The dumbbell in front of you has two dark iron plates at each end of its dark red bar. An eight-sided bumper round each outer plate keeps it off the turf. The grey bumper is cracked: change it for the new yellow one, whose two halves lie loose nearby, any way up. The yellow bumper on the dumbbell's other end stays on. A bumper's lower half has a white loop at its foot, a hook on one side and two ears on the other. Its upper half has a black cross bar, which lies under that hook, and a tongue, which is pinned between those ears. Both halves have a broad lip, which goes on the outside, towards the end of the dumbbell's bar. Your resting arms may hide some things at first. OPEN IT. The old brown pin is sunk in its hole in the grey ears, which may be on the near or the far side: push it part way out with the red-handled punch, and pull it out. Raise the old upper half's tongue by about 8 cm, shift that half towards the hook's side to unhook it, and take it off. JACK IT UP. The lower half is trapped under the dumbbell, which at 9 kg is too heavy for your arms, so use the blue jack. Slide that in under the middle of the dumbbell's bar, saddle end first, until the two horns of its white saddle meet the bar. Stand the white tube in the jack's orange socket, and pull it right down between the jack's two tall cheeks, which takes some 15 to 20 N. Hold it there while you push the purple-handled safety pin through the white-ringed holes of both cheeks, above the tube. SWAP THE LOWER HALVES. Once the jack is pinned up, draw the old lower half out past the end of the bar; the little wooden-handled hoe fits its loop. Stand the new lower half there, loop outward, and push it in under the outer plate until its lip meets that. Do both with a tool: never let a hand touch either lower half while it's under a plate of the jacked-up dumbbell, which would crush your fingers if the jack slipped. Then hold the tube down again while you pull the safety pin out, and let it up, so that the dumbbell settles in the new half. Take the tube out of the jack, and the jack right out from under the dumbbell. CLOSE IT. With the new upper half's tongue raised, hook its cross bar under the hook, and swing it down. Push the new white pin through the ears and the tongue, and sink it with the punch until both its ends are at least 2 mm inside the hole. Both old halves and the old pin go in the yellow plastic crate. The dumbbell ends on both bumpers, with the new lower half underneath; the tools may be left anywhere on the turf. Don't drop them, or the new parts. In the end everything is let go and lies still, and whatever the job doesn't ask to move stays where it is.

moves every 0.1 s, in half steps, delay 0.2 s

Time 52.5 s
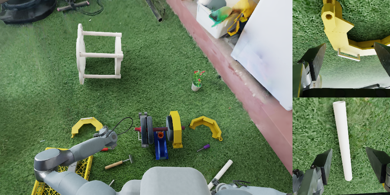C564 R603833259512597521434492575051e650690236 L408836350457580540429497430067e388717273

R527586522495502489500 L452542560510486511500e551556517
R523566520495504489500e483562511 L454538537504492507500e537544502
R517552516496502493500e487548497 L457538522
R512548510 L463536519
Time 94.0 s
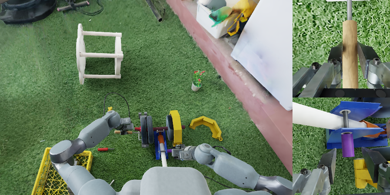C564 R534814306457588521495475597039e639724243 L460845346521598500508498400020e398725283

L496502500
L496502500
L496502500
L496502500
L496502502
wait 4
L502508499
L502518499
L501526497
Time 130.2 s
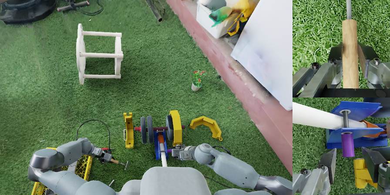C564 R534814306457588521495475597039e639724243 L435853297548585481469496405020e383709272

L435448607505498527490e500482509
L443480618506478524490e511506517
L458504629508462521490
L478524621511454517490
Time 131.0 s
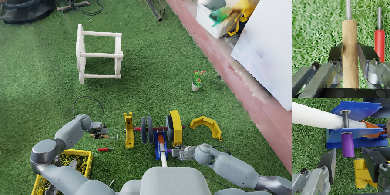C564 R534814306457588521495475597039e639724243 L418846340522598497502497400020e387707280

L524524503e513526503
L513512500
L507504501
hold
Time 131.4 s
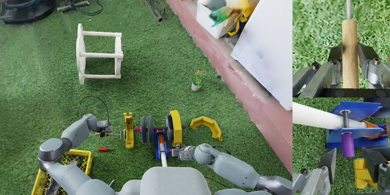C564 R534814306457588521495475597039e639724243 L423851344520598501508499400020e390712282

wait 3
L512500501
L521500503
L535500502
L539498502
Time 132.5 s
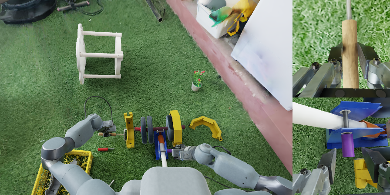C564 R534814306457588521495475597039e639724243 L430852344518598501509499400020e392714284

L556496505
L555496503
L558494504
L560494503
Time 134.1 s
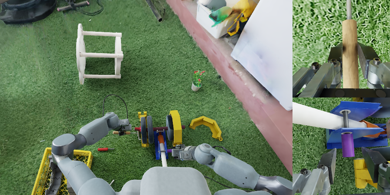C564 R534814306457588521495475597039e639724243 L455851346519598501508500400020e400719289

L510498497
L510498497
L510498497
L510498497
L510498497
L510498497
L508498498
L506498499
L492494497
L480488497
L451476496
L423470499
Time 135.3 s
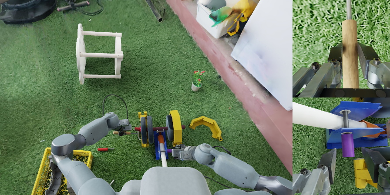C564 R534814306457588521495475597039e639724243 L456851346520598501508499400020e399718289

L429480475496494493490
L456492448491492482490
L481510409493492477490
L494520386497494477490
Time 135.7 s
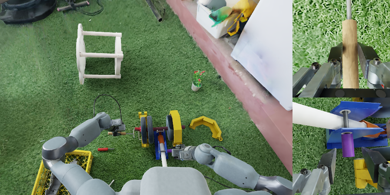C564 R534814306457588521495475597039e639724243 L447845342527596499509497400020e392714283

L515528367499500480490
L529530371504504482490e471508430
L548532374506506481490e480516438
L557532382507506483490
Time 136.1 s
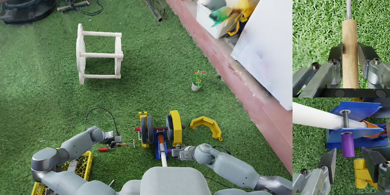C564 R534814306457588521495475597039e639724243 L450849321543590500510495401020e385713271

L568526405506504486490
L572524421503502485490
L565524447503500487490
L548526462500498491490
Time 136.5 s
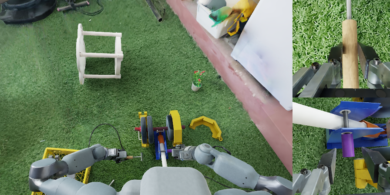C564 R534814306457588521495475597039e639724243 L464854301555584503507500400020e383717263

L518532482
L494540492
L481536498e510520493
L483528497e506516490
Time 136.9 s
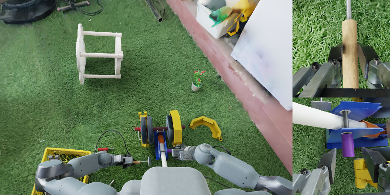C564 R534814306457588521495475597039e639724243 L475857295561579504507500400020e386723262

L485516501499500503518
L485508501501500502518
L483506502502500504516
L482508500500500504505
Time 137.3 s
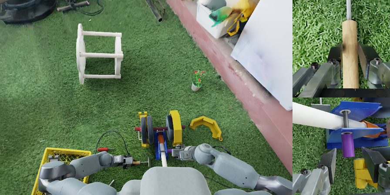C564 R534814306457588521495475597039e639724243 L475861294561579504507499400027e388726262

L484508499
L485506501
L485506501
L485506501
L485506501
L485506501
L487506502
L489504501
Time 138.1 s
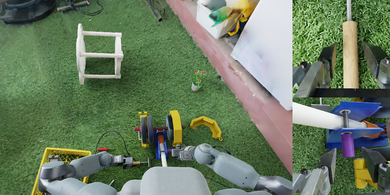C564 R534814306457588521495475597039e639724243 L474862294560580504507499400037e388726261

L494502501
L496502500
L496502500
L496502500
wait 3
R507502501501496506505 L488486499
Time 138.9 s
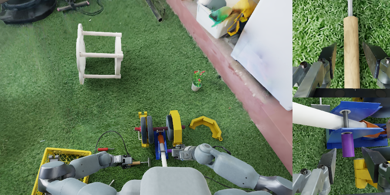C564 R534814306457588521495475597039e639723242 L473862294559580504507500400037e387726261

R512504501501494511505 L479474499
R518514504500498509500 L468450498
R509518504498498510500 L464432496
R498528505498500505500 L496426496518508491533
R491538509 L538424490534518483533
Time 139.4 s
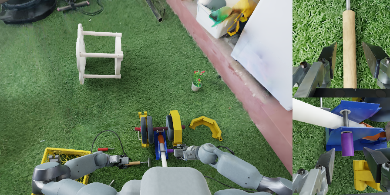C564 R535815306451585520494474596043e641721241 L468858294559581504507499400037e384721260

R476538506 L574420469544528476523
R478538505 L581416466549532473507
R486526507 L587414463551534472500
R492518506 L582416467552532474500
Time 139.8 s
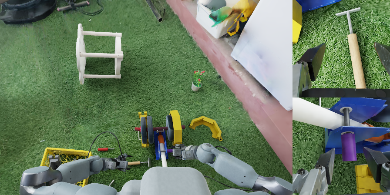C564 R533822308449584519494474596043e638726242 L473840293569571515493527404069e378712254

R496508506502500499460 L581416466551532472500e500508478
R496502502501500502460 L579416466551532472500e502514481
R498498501501500502468 L567430477545526477500
R497500499500500500479 L562438482537522479500
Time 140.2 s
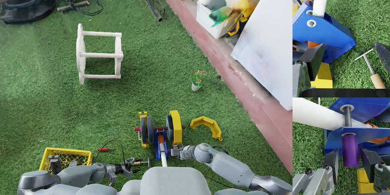C564 R531825309450584520494474596027e636728243 L489823286585549520480565427070e378712251

R497500499500500500478 L544456489524514486500
R497500499500500500478 L529472494513508491500
L514486497507504496500
L511492499
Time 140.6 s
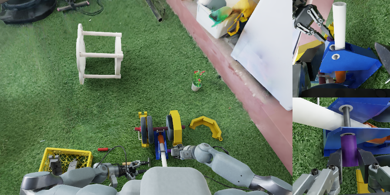C564 R531825309449584520494474596022e636728243 L498813283592534517479582447070e378714250

L507494501
L506494499
L506494499
L506496499
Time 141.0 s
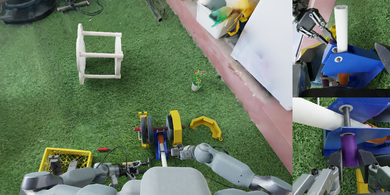C564 R531825309449584520494474596022e636728243 L499812283593533517479583449070e379714250

L504496500
L504496500
L504496500
L504496500
L504496500
L504496500
L504498500
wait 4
L514500497500500500486
L529500496498500501486
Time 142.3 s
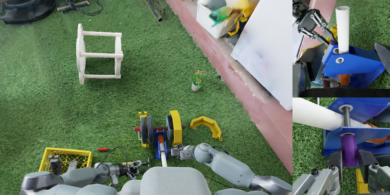C564 R531825309450584520494474596022e636728243 L500811283593533517480584449070e379715251

L560500494497500499490
L580500495
L577500497
L560506499
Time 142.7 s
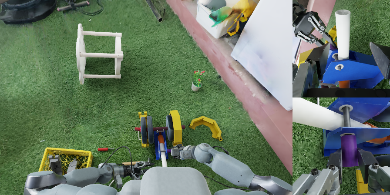C564 R531825309450584520494474596022e636728243 L508812282593534516479583448057e381719252

L547514505
L542516508
L537518511
L537518511
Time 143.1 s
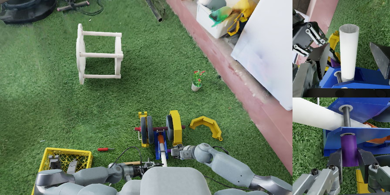C564 R531825309450584520494474596022e636728243 L521813282593532516480583448057e386727254

L527514509e518526495
L515510508e511518495
L504508504501498502460
L501506502501500502460
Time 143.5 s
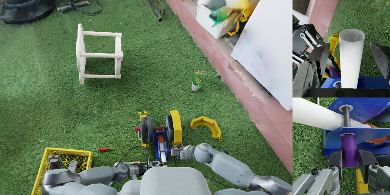C564 R531825309450584520494474596022e636728243 L528816284593532516480583448057e390733255

L497504499499500503460
L498502501501500502473
L498502501500500500473
L498502501500500500473
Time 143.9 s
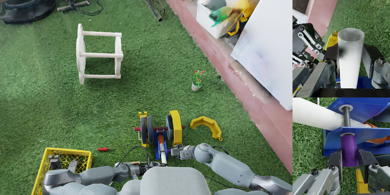C564 R531825309450584520494474596022e636728243 L528816284593533517480583448028e390733254

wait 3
L496512496502500504490
L494520492504502504490
L493532486505502506490
L488542481505502509490
L485544479501502511490
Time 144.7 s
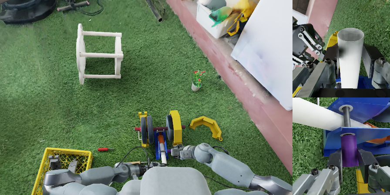C564 R531825309449584520494474596022e636729243 L528816284593532517480584450028e391734254

L483544480500502509490
L484540481498502510490
L483538484497502508490
L484534486497502508490
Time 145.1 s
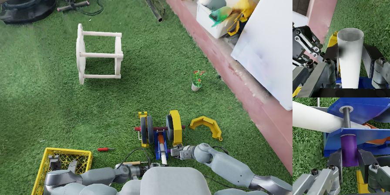C564 R531825309449584520494474596022e636729243 L529818283593532518479586453028e391735254

L484534486497502508490
L484534486498500510490
L484534486498500510490
L484532486496502509490
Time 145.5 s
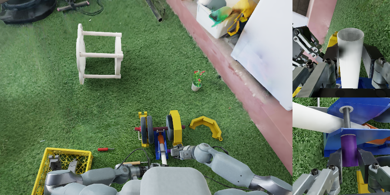C564 R531825309449584520494474596022e636729243 L529819283593532518479586453028e392735254

L484530486496502509490
L482530487497502508490
L482530487497502508490
L482530487497502508490
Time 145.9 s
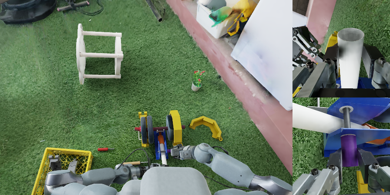C564 R531825309449584520494474596022e636729243 L529819283593533518479586453028e392735254

R512500501 L482530487497502508490
R521502503 L482530487497502508490
R538502503 L482530487497502508490
R545502504 L482530487497502508490
R550502506 L482530487497502508490
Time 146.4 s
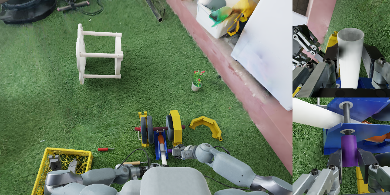C564 R534825309449584520494474596022e637727242 L529819283593533518479586453028e392735254

R547502505 L482530487497502508490
R548502502 L482530487497502508490
R547502503 L482530487497502508490
R535502502 L482530487497502508490
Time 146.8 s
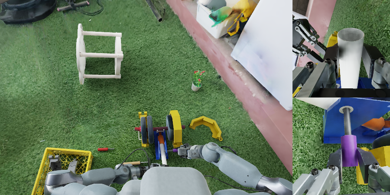C564 R541825309449584520494474596022e640722240 L529819283593533518479586453028e392735254

R524502503 L482530487497502508490
R512502501 L482530487497502508490
R506502499 L482530487497502508490
L483530488497502508490
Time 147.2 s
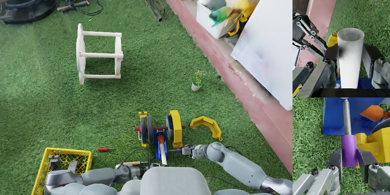C564 R548825310449584520494474596022e642718239 L529819283593533518479586453028e392735254

L482530487497502508490
L482530487497502508490
L483530488497502508490
L483530488497502508490
L482530487497502508490
R512506492499492498490 L483520493493502508490
R524512481498484496490 L482508500487502509490
R558528459495466489490 L480494510481500507490
R580538441493452486490 L480490514480500505490
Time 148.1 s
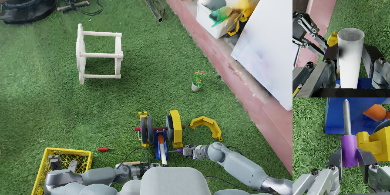C564 R550826308449584517490474596022e642717239 L529818283593533516479584450028e391734255

R601546433491444482490 L481484521479502506490
R606550426491438482490 L481480525477502507490
R607558428491438482490 L483472533475500504490
R607564428491440482490 L489464539473500500490
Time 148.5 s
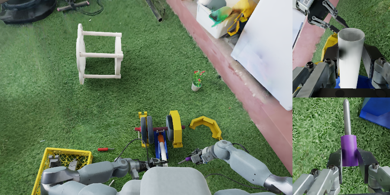C564 R563832297453588498459480589022e644714241 L528811287593534512479577440028e389731257

R592572433492446484490 L490462543475500499490
R585578437491450487490 L493458548475500499490
R562572450492462488490 L493456553470500499490
R548564467495472491490 L493454562468502498490e504492525
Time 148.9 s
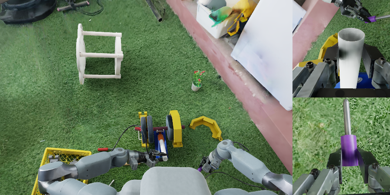C564 R584844282470592475423492563022e643716244 L528802296594534506481565426028e388727261

R523550484498486496490 L491460567470502498490e510498529
R511542495 L491464572470500498490
R504532498 L492472573469500500490
R503522496 L492476578469502500490
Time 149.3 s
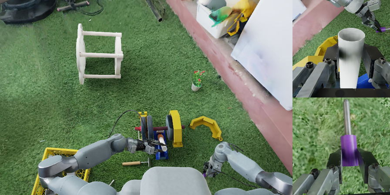C564 R593857274482593467411499545022e639723246 L526793308594533498482546413028e388725266

R501512497499498498518 L492482578470502499490
R501504497500498500518e501492520 L492486581470500499490
R499502498500498500516e502488521 L491492563478498500490
R506500504499498498505 L493496544485498501490e522512516
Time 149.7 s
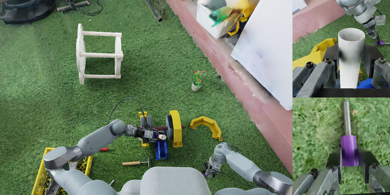C564 R593862273482592467411499545029e637725247 L525786324595529488481521404028e394725276

R502500504 L496500522494500501490e512512505
L496502511
L496502506
L498502505
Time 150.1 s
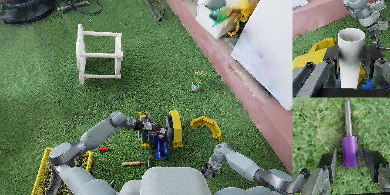C564 R594862273482592466411499545039e638724250 L525785330595528485481512402028e398727280

L498502505
L497502504
L497502504
L497502504
L497502504
L497502504
L497502504
L497502504
L497502504
L497502504
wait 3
R503486505 L499486498
R505472511 L499470498
R508450521 L501438493
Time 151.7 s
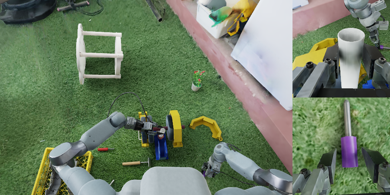C564 R594862274482592466411499545039e637724250 L525785331595528485481512403028e398727280

R506434529 L506414490
R475434535504496498531 L507404487
R447440536505492497531 L508404485
R413432540504488500521e495492534 L507404483
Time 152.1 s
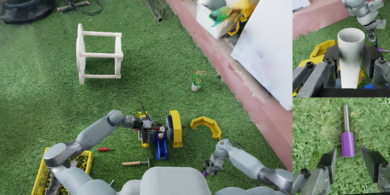C564 R595852277483592466411501545043e640719250 L523775331595529486482511402028e394723279

R399424549506486499506e489500544 L507404483499502498490e482482487
R392422553508484498500 L495408473505504506490e475472481
R394424547507484496500 L484410463513506512490
R399426549509486495500 L447434457524510530490
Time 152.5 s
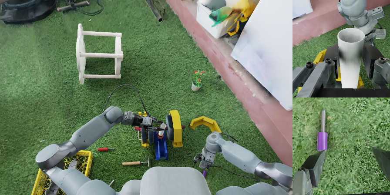C564 R579838285489594467407502538069e639718257 L523758330594531487483511402028e389716277

R404428549509486495500 L418458454534514545490
R412436543509484495500 L409508470532516549490
R416440543511484495500e458492582 L412554482524516546490
R423444539511486495500e457478587 L417588495515512542490
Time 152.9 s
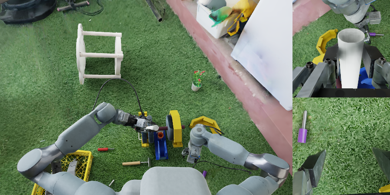C564 R560824294497596471404505528069e632722268 L509750325582556490473523406028e381704271

R430444540511484495500 L423598503510510538490
R429446536512482496500 L430606508508508534490e506518504
R425446538514482497500 L436608510507506532490e510526506
R423446539515480499500e443448587 L441610508506506529490
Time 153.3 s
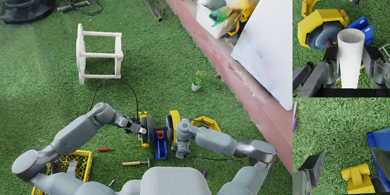C564 R544812302503597478402507518069e622720284 L490768327560580494459524412028e380701270

R425446542518476500500e441446579 L442612509506506529490
R431452542521476505500 L444616508504506529490
R436456537522476509500 L445618507503506528490
R455470523516482510500e483454529 L446618509503504528490
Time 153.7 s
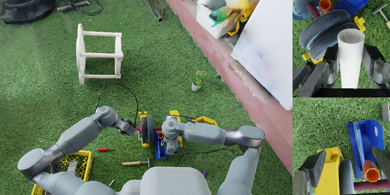C564 R529802310506599490400506504069e611712299 L476791331540592499451520415028e382705272

R466480513511488508500e489446528 L445620510503502528490
R493490508505494502500 L448620508505500527490e528550515
R496498502 L445622507506500529490e531554513
Re494462514 L449622506504498529490
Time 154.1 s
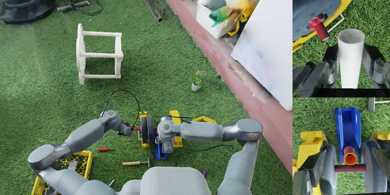C564 R521796315501600501400501494069e607705305 L464815336520598503446514417028e387712276

Re492448520 L450622507505498531490
R503498505 L448620504506496530490
L448618499506492530490
Re490464512 L455600496505492527490
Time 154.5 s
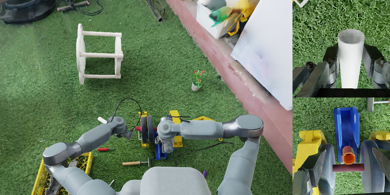C564 R520796315501600501400501493069e606698308 L452839341497599510445507417028e394722280

Re488454515 L468584494503494523490
R504498504 L482562496502496513490
L497548490e526534494
Re493474508 L498530492e515524490
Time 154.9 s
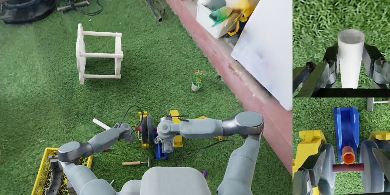C564 R520796315501600501400501493069e604693310 L444858342479597515448502415028e404731283

Re489468510 L507520492
R502498504 L509508495498500501518
L510504493498500501518
L510502493497500499516
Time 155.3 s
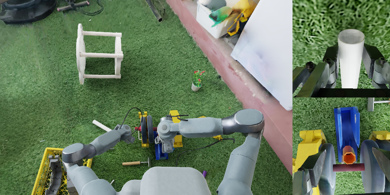C564 R521796315501600501400501493069e603689311 L442864342478596515449501414029e407735282

Re495488503 L508500494497500499505
Re495488503 L508500494
L511500495
L511500495
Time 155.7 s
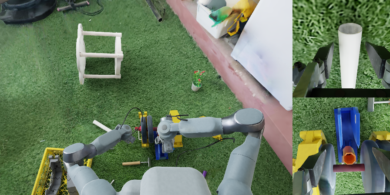C564 R521796315501600501400501493069e603688311 L442864342477596514449501414045e407736282

L511500495
L507500496
L505500497
L504500498
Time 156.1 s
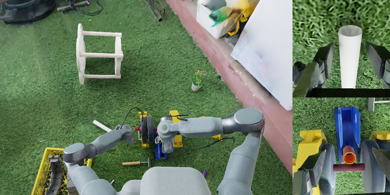C564 R521796315501600501400501493069e603687311 L443864342477596514449500414045e408736283

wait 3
R497514504 L505484497
R496528506 L509470495
R497560513 L511448495
R496584518 L512432494
